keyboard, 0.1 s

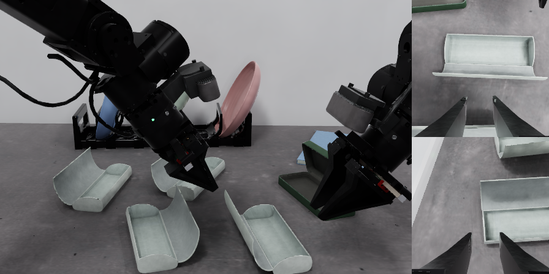R 148 274 535, -66 75 -6, -12 -3 99, 27. L 0 262 593, 57 80 16, 25 1 -97, 26. Camera 368, 0 32 95, 100 0 0

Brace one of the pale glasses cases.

R> a1 f2 q1 x1 L> d2 f2 e1 x1
